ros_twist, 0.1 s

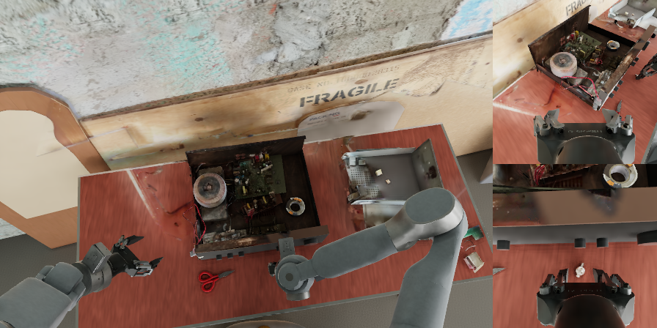R 305 -50 23, 26 3 -97, 9 -100 0, 45. L 325 312 233, 45 -45 -77, -71 -71 0, 80. Camera 71 43 1331, 41 1 -91, -3 -100 -2

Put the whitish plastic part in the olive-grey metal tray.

right_twist: {linear: {x: 0.010, y: 0.000, z: -0.021}, angular: {x: 0.00, y: 0.00, z: 0.00}}
right_gripper: {position: 0.045}
left_twist: {linear: {x: 0.000, y: 0.000, z: 0.000}, angular: {x: 0.00, y: 0.00, z: 0.00}}
left_gripper: {position: 0.081}
